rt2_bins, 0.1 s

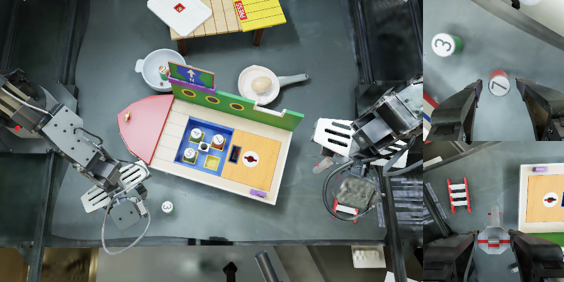R -154 -231 218, -1 0 -100, 33 94 -1, 38. L -223 201 39, -29 -19 -94, -55 84 0, 42. Camera -313 20 825, 30 -1 -95, 0 -100 1

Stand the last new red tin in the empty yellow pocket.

0 128 128 128 128 128 128 147 128 128 128 128 128 128 85
